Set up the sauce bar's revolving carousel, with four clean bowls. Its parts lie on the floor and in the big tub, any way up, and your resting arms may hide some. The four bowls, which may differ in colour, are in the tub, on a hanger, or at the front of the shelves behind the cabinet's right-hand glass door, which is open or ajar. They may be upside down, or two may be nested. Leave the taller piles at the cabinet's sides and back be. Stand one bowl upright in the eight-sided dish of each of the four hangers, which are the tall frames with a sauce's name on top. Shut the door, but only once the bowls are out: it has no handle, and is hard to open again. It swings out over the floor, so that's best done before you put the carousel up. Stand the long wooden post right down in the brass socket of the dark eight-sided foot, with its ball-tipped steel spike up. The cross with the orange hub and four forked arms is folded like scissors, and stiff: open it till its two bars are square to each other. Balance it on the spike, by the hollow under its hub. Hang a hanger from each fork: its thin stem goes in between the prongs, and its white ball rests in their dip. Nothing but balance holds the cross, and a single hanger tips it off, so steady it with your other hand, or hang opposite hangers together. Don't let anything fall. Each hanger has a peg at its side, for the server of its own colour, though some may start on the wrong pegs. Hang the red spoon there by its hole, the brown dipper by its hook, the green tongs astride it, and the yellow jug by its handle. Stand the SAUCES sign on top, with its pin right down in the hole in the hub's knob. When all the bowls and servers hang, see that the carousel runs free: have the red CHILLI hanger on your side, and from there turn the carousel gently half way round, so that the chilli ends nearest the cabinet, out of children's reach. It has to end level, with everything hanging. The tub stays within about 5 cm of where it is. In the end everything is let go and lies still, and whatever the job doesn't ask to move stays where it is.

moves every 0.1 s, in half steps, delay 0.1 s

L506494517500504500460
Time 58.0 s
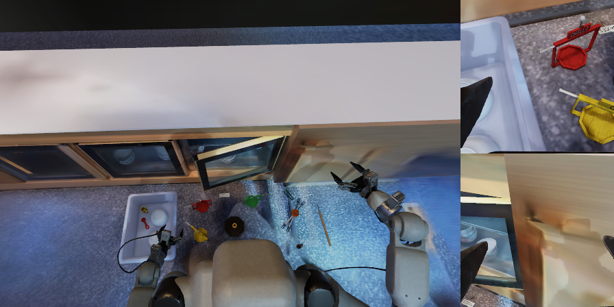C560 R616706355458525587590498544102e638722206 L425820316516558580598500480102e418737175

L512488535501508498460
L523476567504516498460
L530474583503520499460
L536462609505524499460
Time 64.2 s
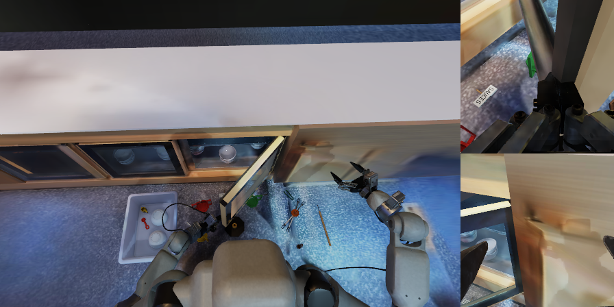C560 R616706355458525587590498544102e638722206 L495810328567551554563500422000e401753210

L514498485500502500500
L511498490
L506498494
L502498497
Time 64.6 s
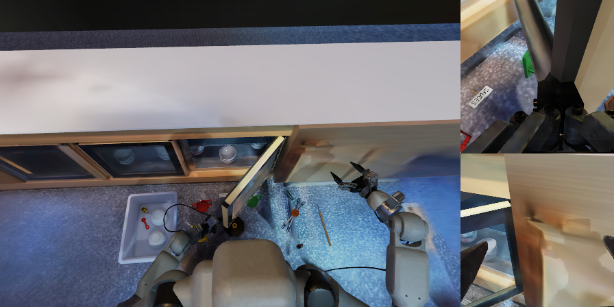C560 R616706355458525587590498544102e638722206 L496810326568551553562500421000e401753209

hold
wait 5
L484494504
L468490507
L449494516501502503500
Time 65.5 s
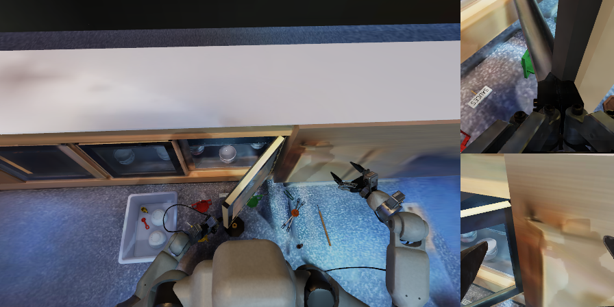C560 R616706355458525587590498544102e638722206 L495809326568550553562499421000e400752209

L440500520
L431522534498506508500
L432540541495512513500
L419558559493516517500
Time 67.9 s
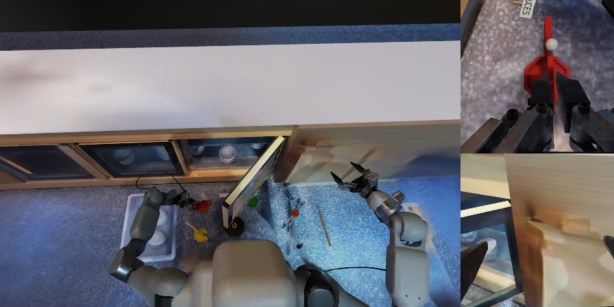C560 R616706355458525587590498544102e638722206 L447844358561577519529500404017e399755260

L525532508500500500510
L512522503
L511516504
L510516506
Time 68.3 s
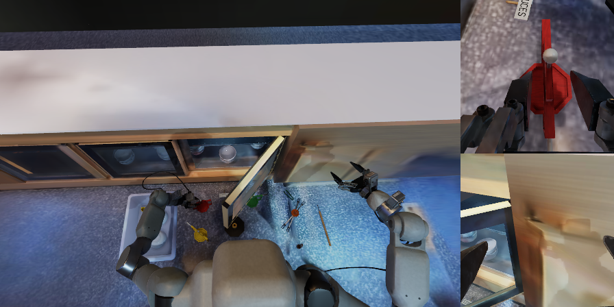C560 R616706355458525587590498544102e638722206 L452849359561577518529500404035e403758262

L514516504
L507510504
L502508504
L504510505
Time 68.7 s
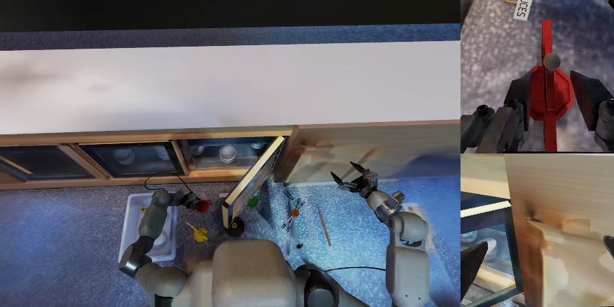C560 R616706355458525587590498544102e638722206 L454852359561577518529500404035e404759263

L510512503
L510512503
L507510504
L503506502
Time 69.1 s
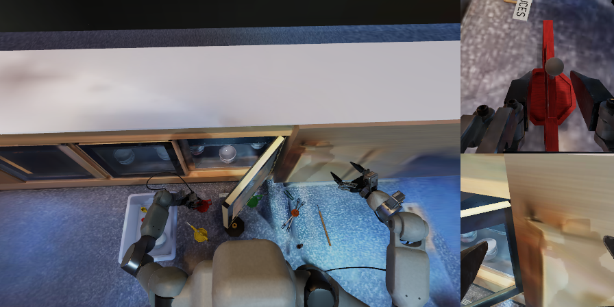C560 R616706355458525587590498544102e638722206 L456854360561577518529500404035e406760264

hold
hold
hold
L499500502500500500465
L500500500500500500465
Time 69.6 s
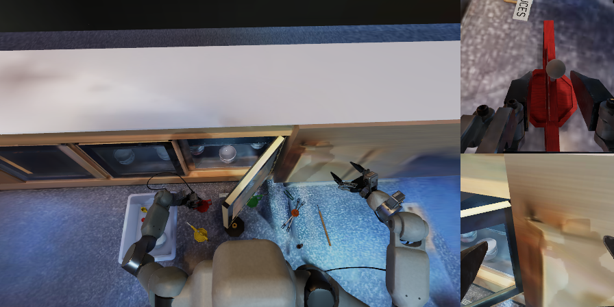C560 R616706355458525587590498544102e638722206 L456855360561577519529500404030e406760265

L500500500500500500476
L500500500500500500491
L500500500500500500491
L500500500500500500491
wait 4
L500482500
L500464500
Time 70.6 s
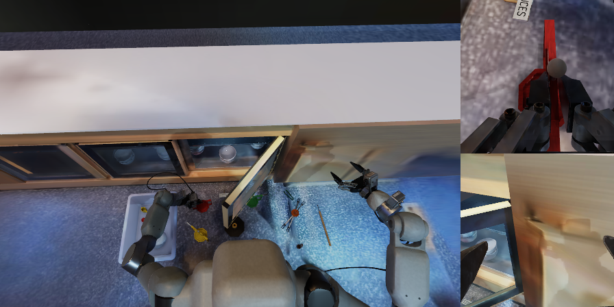C560 R616706355458525587590498544102e638722206 L456854360561577518529500404010e406760264

L499454506501492498491
L497456510501486498491
L496470514500476500491
L496480523502464501491
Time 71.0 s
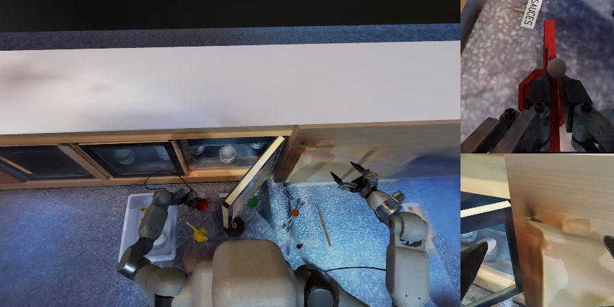C560 R616706355458525587590498544102e638722206 L456847362559577523537500407010e404759260

L498488524501456498491
L498492524501452498491
L500490528501450498491
L503488527501450498491
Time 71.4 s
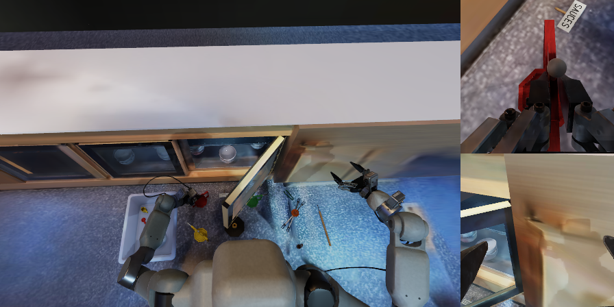C560 R616706355458525587590498544102e638722206 L454846367549578539562500421010e404762252

L502488529501452498491
L502488529502452497491
L501490526502456497491
L500494521501460498491
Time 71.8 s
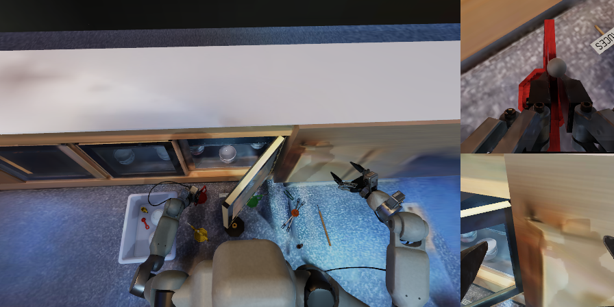C560 R616706355458525587590498544102e638722206 L453845374530577556588501452010e416771244

L497508517501470498491
L502522513501480498491
L495540504498488499491
L497548498e500500507
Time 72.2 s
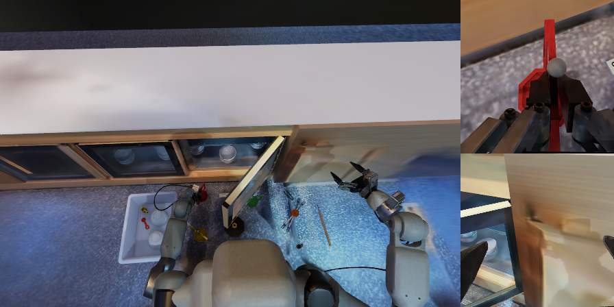C560 R616706355458525587590498544102e638722206 L453847377519577561595500470010e427776243

L494540499e489496507
L494530499
L497514501
L497504501
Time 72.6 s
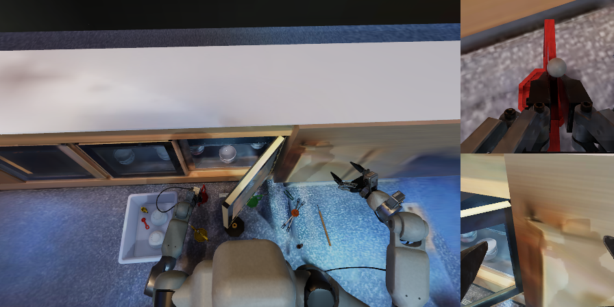C560 R616706355458525587590498544102e638722206 L453854377519577561596500471010e428776244

hold
hold
L498500499500500500514
L498500499500500500514
L498502499500500500512
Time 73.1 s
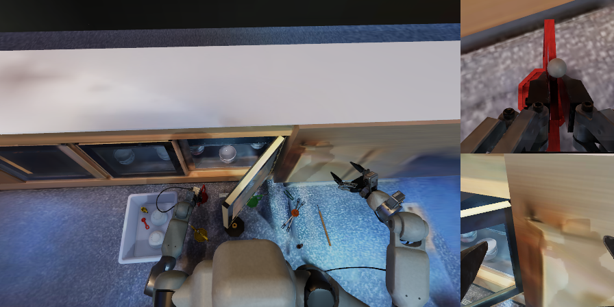C560 R616706355458525587590498544102e638722206 L453855377519577561596500471015e428776244

hold
hold
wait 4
L495484488
L493470477
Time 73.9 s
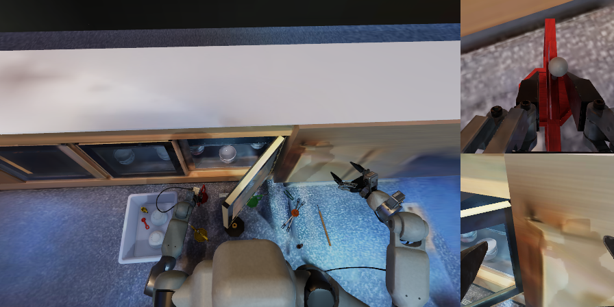C560 R616706355458525587590498544102e638722206 L453855377519577561596500471022e427776243

L488454472
L489446471
L493436477
L496428486e405450496
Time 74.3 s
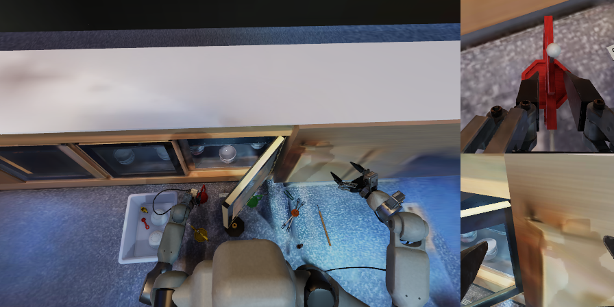C560 R616706355458525587590498544102e638722206 L451846371519578560596499471022e422774238

L504424500503502502500
L510424506504508505500
L539434525506510501500
L547444542508510502500e468472558
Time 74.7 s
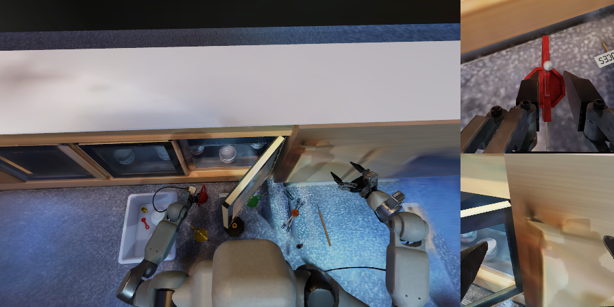C560 R616706355458525587590498544102e638722206 L451833371519577561596500471022e405764241

L574448560511512502500e492486574
L584448574514514504500
L597450584513516501500
L598452585513516501500
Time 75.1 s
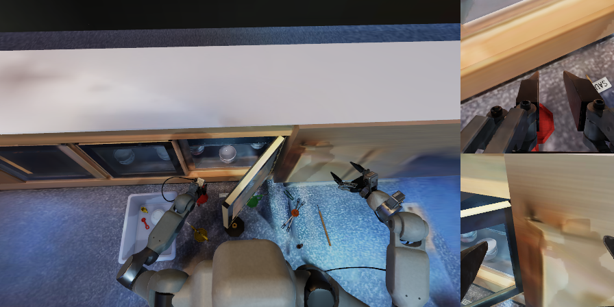C560 R616706355458525587590498544102e638722206 L465823383523572565593504463022e404761255

L595448590515516502500e527488597
L599448588515516502500e527478601
L590450587514516504500
L592452584513516501500
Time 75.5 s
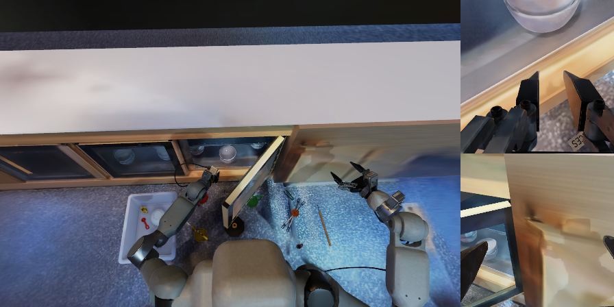C560 R616706355458525587590498544102e638722206 L485813400531565569588509453022e411760273

L582456578513514501500
L574460571512512503500
L566466562510510503500e534470569
L562468557509510501500e532466565
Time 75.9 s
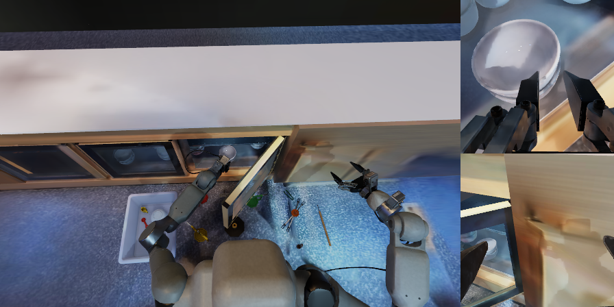C560 R616706355458525587590498544102e638722206 L502804415537559571583514445022e420757287

L543476546508508502500
L530484532503504502500
L514492515
L508496507
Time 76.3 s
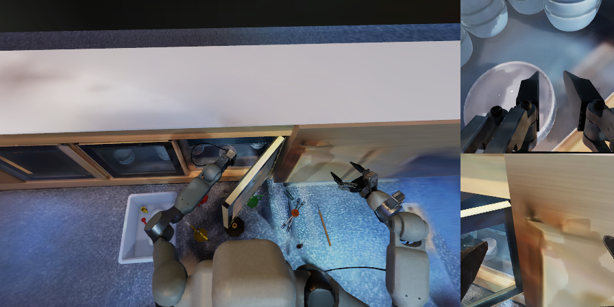C560 R616706355458525587590498544102e638722206 L510800423540557572580517442022e425753296

hold
L504498500
L504496500
L504496500
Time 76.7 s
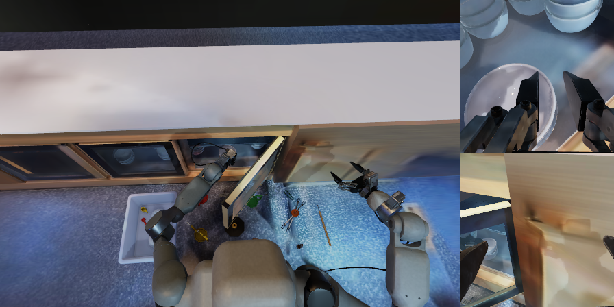C560 R616706355458525587590498544102e638722206 L510800423540557572580517442022e426752296

L504496500
L504496500
L504496500
L504498500
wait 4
L500522504
L499540506
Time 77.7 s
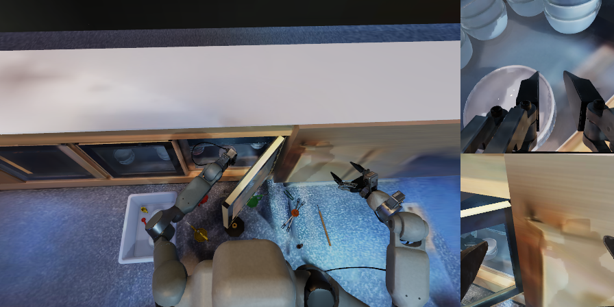C560 R616706355458525587590498544102e638722206 L511800424540556572580517442022e426753297

L495548504
L494542503
L497534505
L498532503500500500500
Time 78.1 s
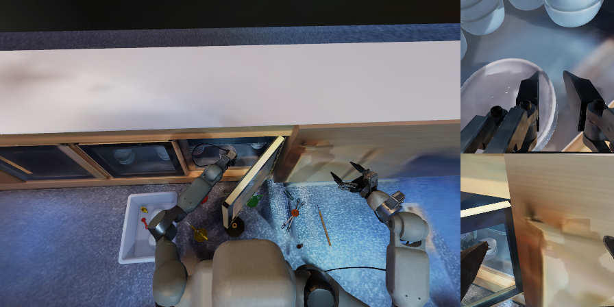C560 R616706355458525587590498544102e638722206 L511806425540556572580517442022e428753297

L497524501e499494506
L496522500e498492508
L493518505
L490518508
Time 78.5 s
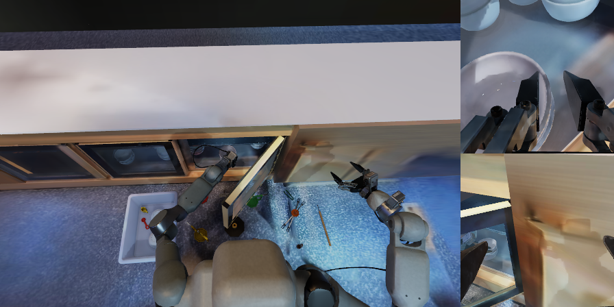C560 R616706355458525587590498544102e638722206 L511810426541556572580517442022e429753298

L497518505
L500514504
L498510503
L497506501
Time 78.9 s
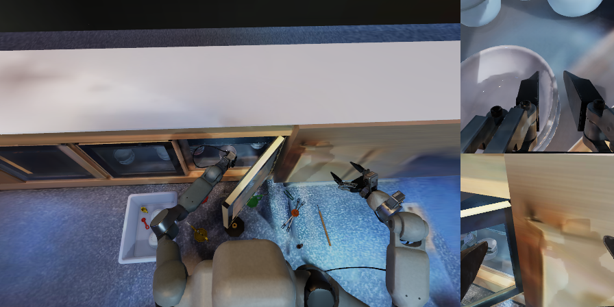C560 R616706355458525587590498544102e638722206 L511813427540556572580517442022e430753299

hold
hold
hold
L498502499500500500477
L498502499500500500477
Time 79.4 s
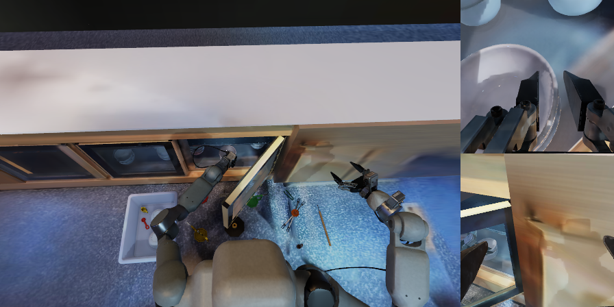C560 R616706355458525587590498544102e638722206 L511813427540556572580517442018e431753299

L498502499500500500487
L498502499499500502490
L497502501499500502490
L498502499500500500490
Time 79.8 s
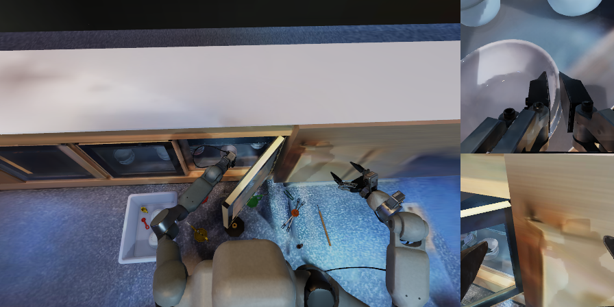C560 R616706355458525587590498544102e638722206 L511813427541556572580517442010e431753299

hold
hold
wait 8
L495484497
L494468494
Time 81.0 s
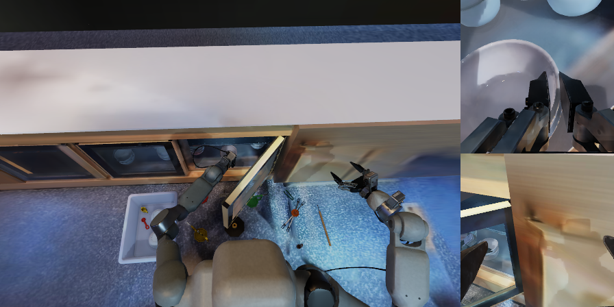C560 R616706355458525587590498544102e638722206 L511813427541556572580517442010e430753299

L490448485
L493434477
L485432459
L480434447
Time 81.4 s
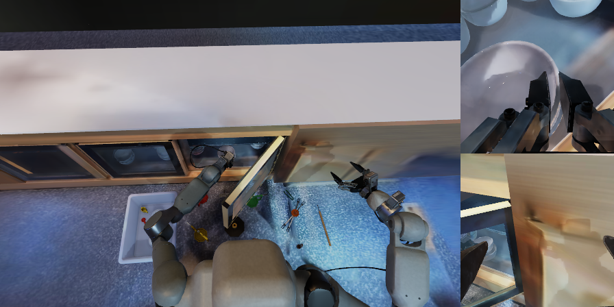C560 R616706355458525587590498544102e638722206 L506806422539558572580517442010e423752295

L478452439503500499491
L481466438e442490461
L487502435502496497491e454496459
L486528436503494499491
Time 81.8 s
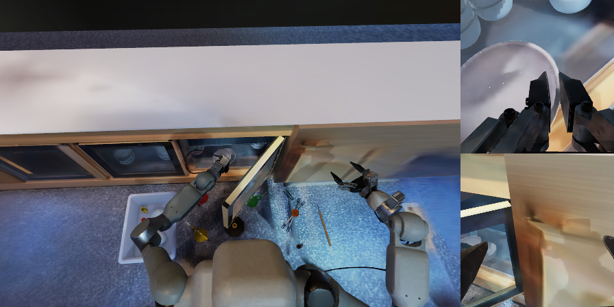C560 R616706355458525587590498544102e638722206 L499799410538557573581517444010e412752287

L494558427498494499491
L490564429499492497491
L487564435501490498491
L486564436500492500491
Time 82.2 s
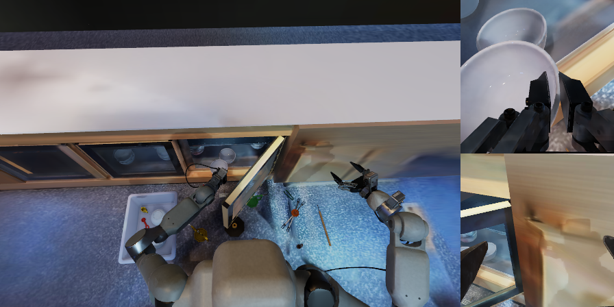C560 R616706355458525587590498544102e638722206 L495811397533557576585517450010e407755276

L491560437500492500491
L487560439501490498491
L489564436499492497491
L484570433500492500491e497514454
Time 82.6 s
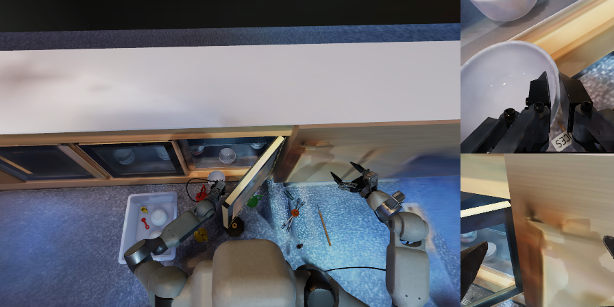C560 R616706355458525587590498544102e638722206 L492824384528556578588517456010e406759266

L481570433500490500491
L481576429498488499491
L479576430500488500491
L483576430500490500491
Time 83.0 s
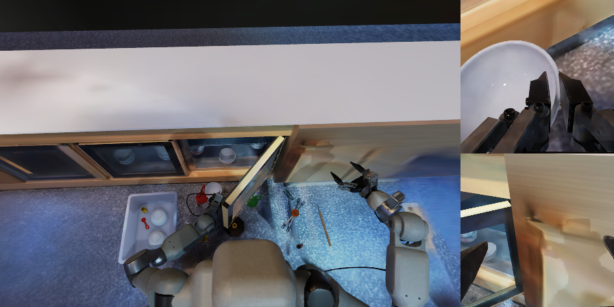C560 R616706355458525587590498544102e638722206 L487839371521556580592517464010e406762256

L486572436498492499491
L488564442498492499491
L489546459500492500491e517518466
L495534469e516516472
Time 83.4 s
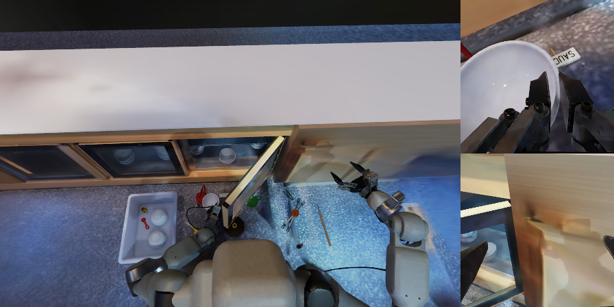C560 R616706355458525587590498544102e638722206 L483852358516557581594517469010e408765249

L499514490
hold
L505492507
L505492507
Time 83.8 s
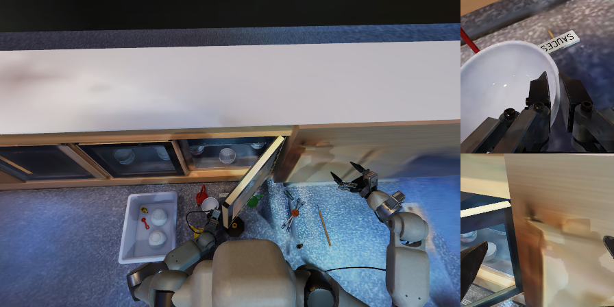C560 R616706355458525587590498544102e638722206 L482856355515557581594517471010e409767245

L505492507
L505492507
L505492507
L506494506
L506496506
L502496504
L501498503
hold
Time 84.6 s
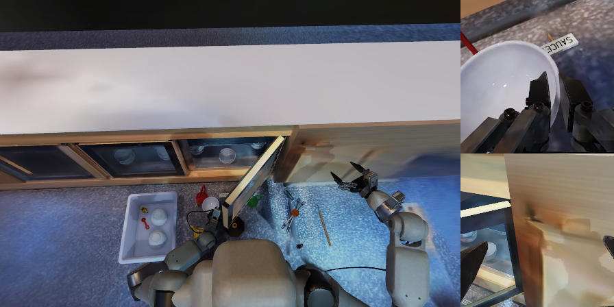C560 R616706355458525587590498544102e638722206 L483856355515557581594517471010e410767246

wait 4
L503510530500498504491
L508520558500498507491
L509524572503500511491
L499520546502500508491
L475522532500500504491
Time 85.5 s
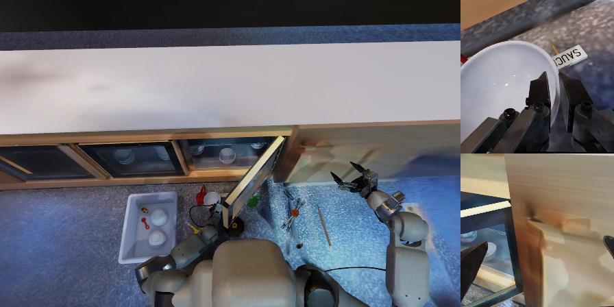C560 R616706355458525587590498544102e638722206 L484858366512556582593522472010e416770252

L455526534498500503491
L456520532
L448510525
L447508515
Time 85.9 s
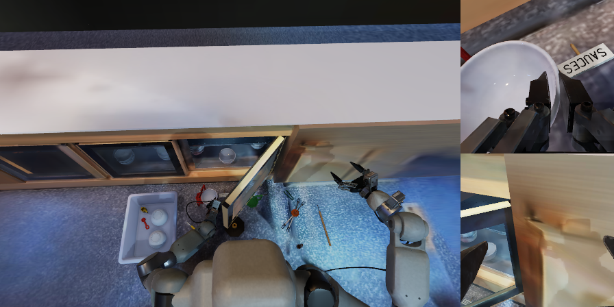C560 R616706355458525587590498544102e638722206 L479862372512556582593523471010e416770256

L443506515
L453504512e491496492
L464502509e495498493
L465506505
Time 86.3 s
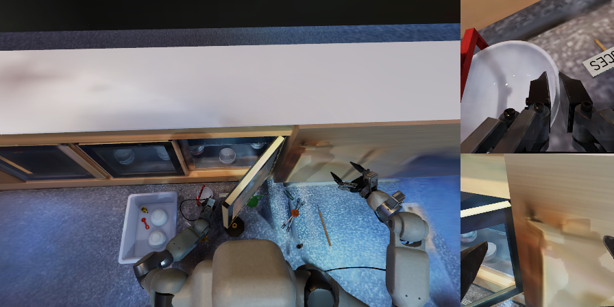C560 R616706355458525587590498544102e638722206 L470862375512556582593523471010e414768256

L470508503
L476506502
L479502504
L484506504
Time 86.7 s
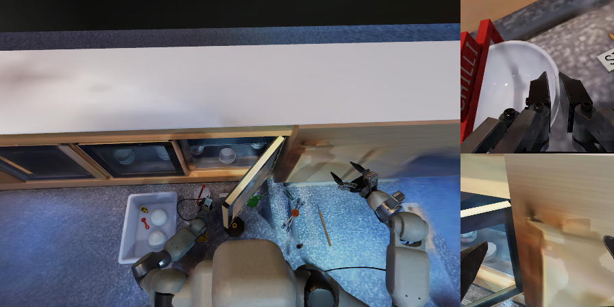C560 R616706355458525587590498544102e638722206 L466863375511557582593523471010e413768255

L490512501
L496518500
L500514500
L498508499
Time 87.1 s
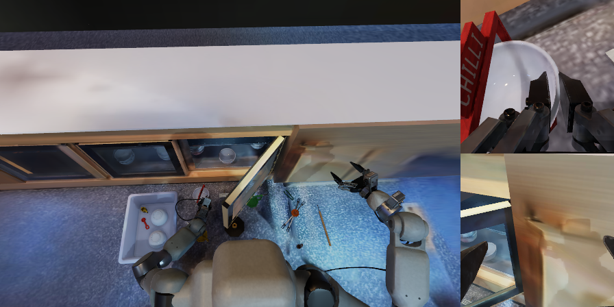C560 R616706355458525587590498544102e638722206 L464865376511557582593523472010e413768256

L498504499
L499504497
L499504497
L499504497
L499504497
L499504497
L499504497
L499504497
L499504497
L499504497
L499504497499500502514
L499504497499500502514
L499502497499500502512
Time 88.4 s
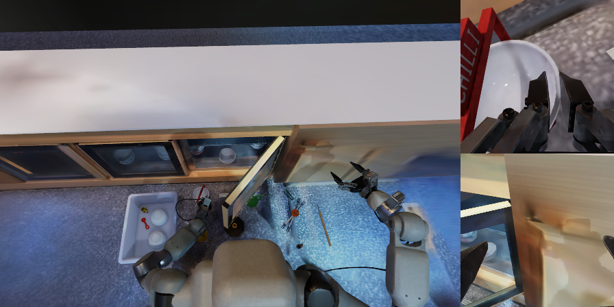C560 R616706355458525587590498544102e638722206 L464866376511557582593524471015e414768256

hold
L502496501
L502496501
L502496501
L502496501
L502496501
L502478497
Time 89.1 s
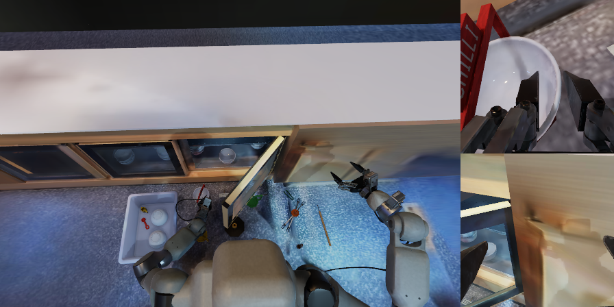C560 R616706355458525587590498544102e638722206 L464866376510557581593524471023e413768256

L503462490
L509444489
L516434488501502498500
L533422510502508497500
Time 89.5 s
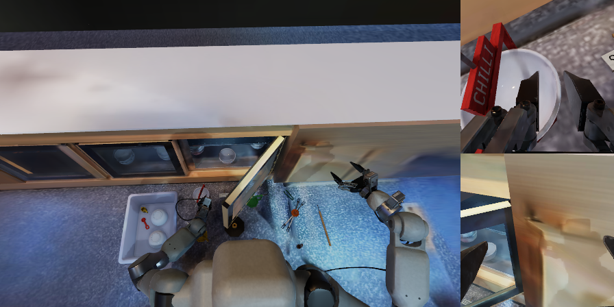C560 R616706355458525587590498544102e638722206 L465858374510557581592525471023e410765254

L546420529500512496500
L558402552501516494500
L561390561501518494500
L564386565501518494500e501490538
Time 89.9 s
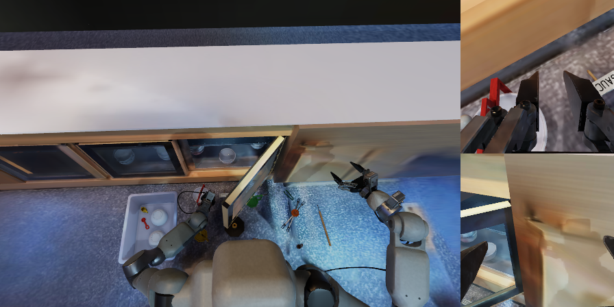C560 R616706355458525587590498544102e638722206 L475843379519558579590522462023e406762257

L566386566503518495500e507492543
L568386565503518495500
L569384564501518494500
L566396569501516494500
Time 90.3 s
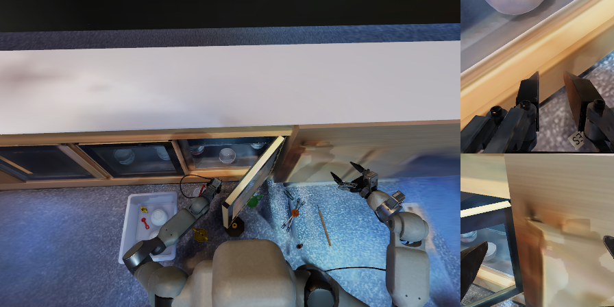C560 R616706355458525587590498544102e638722206 L486825389530558576585520451023e406759265

L563410571502514497500
L558442580501508498500
L557466589501506498500
L549490587
